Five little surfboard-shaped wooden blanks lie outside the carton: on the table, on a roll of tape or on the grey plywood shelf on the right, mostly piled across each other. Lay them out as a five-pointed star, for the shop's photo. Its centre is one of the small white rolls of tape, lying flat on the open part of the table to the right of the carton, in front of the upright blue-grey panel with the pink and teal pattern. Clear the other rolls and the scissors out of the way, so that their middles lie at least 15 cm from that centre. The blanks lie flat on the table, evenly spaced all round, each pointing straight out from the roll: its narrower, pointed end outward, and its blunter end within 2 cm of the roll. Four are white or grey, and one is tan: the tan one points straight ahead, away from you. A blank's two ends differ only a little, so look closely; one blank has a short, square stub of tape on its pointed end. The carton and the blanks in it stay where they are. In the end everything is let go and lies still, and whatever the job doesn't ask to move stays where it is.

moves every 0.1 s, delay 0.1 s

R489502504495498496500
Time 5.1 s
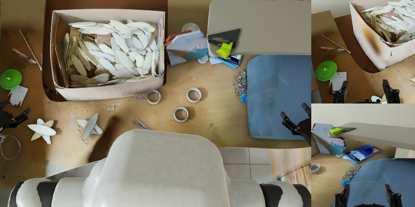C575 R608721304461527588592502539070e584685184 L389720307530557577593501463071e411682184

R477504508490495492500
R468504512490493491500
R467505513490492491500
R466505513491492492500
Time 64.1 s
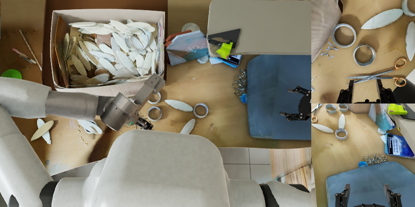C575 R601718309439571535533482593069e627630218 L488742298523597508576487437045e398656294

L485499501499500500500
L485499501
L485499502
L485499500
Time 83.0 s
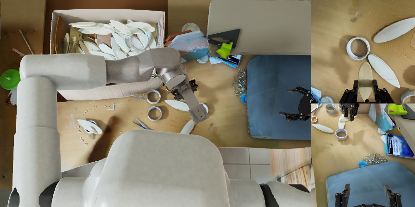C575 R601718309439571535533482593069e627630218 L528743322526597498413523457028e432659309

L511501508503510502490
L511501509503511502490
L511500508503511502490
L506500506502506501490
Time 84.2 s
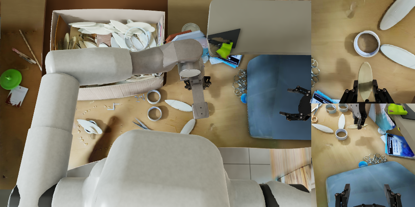C575 R601718309439571535533482593069e627630218 L538746329521598499403521490028e448656310

L503506501501504501490
L502506502500503501490
L503505501500503500490
L502505502
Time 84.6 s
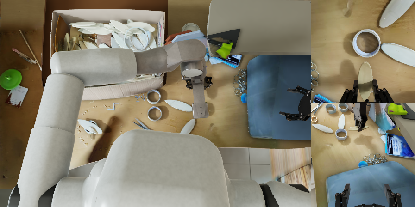C575 R601718309439571535533482593069e627630218 L539748330520598499402520495028e451656309

L502505501501502500490
L502505501501503501490
L501504500e502508498
L500504500e500509498
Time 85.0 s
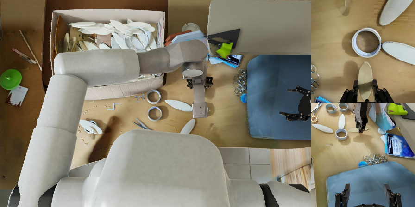C575 R601718309439571535533482593069e627630218 L540749330519598500402519499028e452657309

L502504498
L500505501
L501505500500501500490
L501505499
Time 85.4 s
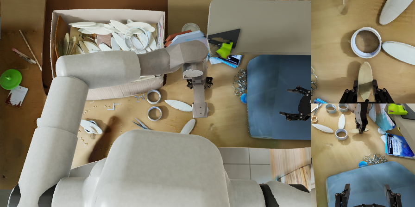C575 R601718309439571535533482593069e627630218 L540751331519598500402519499028e453660308

L500505499
L500504500
L500502499
Le498505499
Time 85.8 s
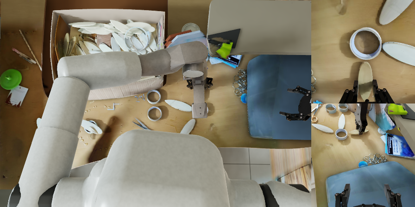C575 R601718309439571535533482593069e627630218 L540752331519598500402519500028e453660308

Le498505499
hold
hold
hold
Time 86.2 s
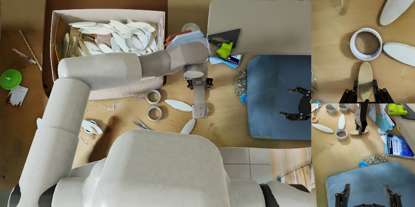C575 R601718309439571535533482593069e627630218 L540753330519598500402519500028e453661308

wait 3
L500500500500501500516
L500500500500501500516
L497487499500500500514
L494475498
L483469491502503499500
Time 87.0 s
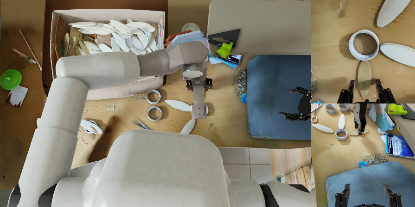C575 R601718309439571535533482593069e627630218 L539750329519598499402519500043e451660308

L472471484503507499500
L474482486502507500500
L484492492501504500500
L487498493501504500500
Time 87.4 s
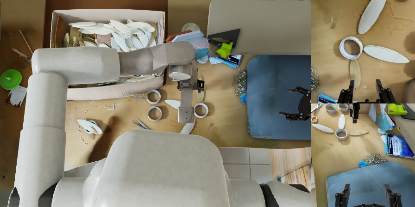C575 R601718309439571535533482593069e627630218 L530741325519598500402519508043e439654310

L486499494501505500500
L486499494501505501500
L486499495501505501500e490488500
L486500494501505500500e489487500
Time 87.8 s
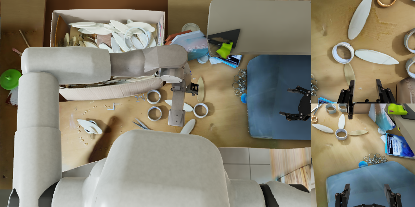C575 R601718309439571535533482593069e627630218 L525740322519598500403519515043e434653310

L485500495502505500500
L485500495502506501500
L486500494501506501500
L486500495501506500500
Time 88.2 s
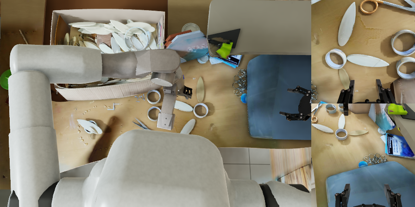C575 R601718309439571535533482593069e627630218 L520740320519598501404518523043e430649310

L486501495501506500500
L485501495501506500500
L485501494501506500500
L485501495501506501500
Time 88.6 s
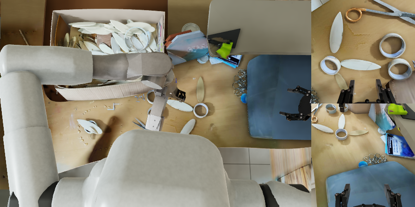C575 R601718309439571535533482593069e627630218 L514740317519598500407518532043e425648309

L486501495501507501500
L486501495501507500500
L485501495501507500500
L485502495501507501500
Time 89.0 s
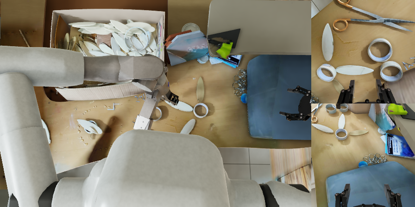C575 R601718309439571535533482593069e627630218 L509740315519598500411517542043e420647307

L486502495501507501500
L486501495501507500500
L485501495500507500500
L485502495500508501500
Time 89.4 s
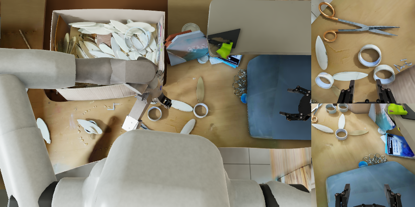C575 R601718309439571535533482593069e627630218 L503740313519598500416516552043e415646306

L485502496501508501500
L486502495501507501500e488504494
L486502495501507501500e488505494
L487501494500508500500
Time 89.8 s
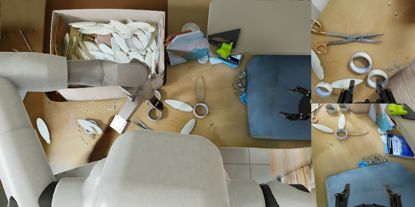C575 R601718309439571535533482593069e627630218 L497741312517599499422514562043e411646304

L487501495500508500500
L487501495501507501500
L486502494501508501500
L486502495500508501500
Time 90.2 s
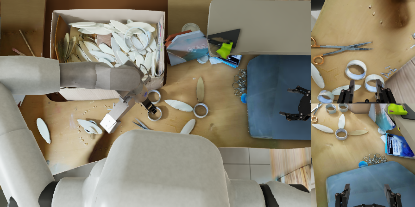C575 R601718309439571535533482593069e627630218 L492742310516599499430512571043e407646301

L486502495500507501500
L486502495501508501500
L486502494500508501500
L486502493500508502500
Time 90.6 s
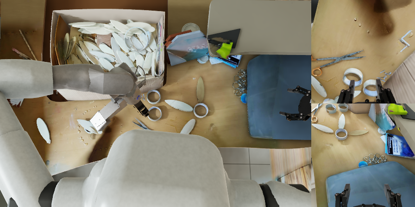C575 R601718309439571535533482593069e627630218 L486742309515599498439510579043e403646299

L486502494500508502500
L486501494500508502500
L486501494500508502500e497486498
L486501494501509502500e499482499
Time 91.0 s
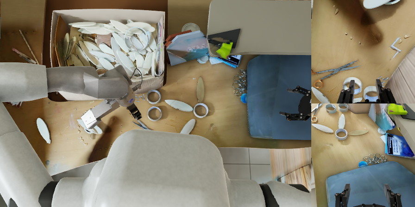C575 R601718309439571535533482593069e627630218 L480743307512599497449508586043e400646297

L485501497502509502500
L486501495500509502500
L485501494500508503500e500485499
L486501494501508503500e503479501
